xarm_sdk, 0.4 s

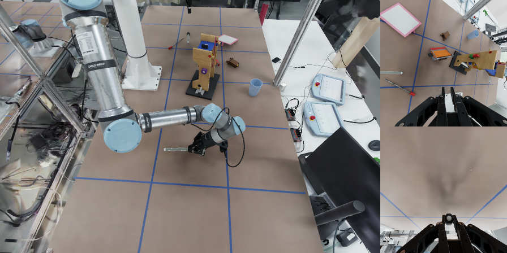R 393 -632 79, -68 -3 -74, 4 -100 0, 25. L 327 323 345, 9 -45 -89, 17 -87 46, 19. Camera 414 -1141 1008, -3 58 -82, 100 6 0
right.set_servo_cartesian([392.9, -631.7, 78.7, -179.9, 42.6, 2.4])
right.set_gripper_position(247)
left.set_servo_cartesian([327.3, 323.2, 344.9, 152.7, -0.1, 11.0])
left.set_gripper_position(182)

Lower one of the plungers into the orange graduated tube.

right.set_servo_cartesian([400.6, -609.8, 102.3, -183.3, 40.8, -2.4])
right.set_gripper_position(0)
left.set_servo_cartesian([327.4, 323.3, 344.7, 152.7, -0.1, 11.0])
left.set_gripper_position(180)
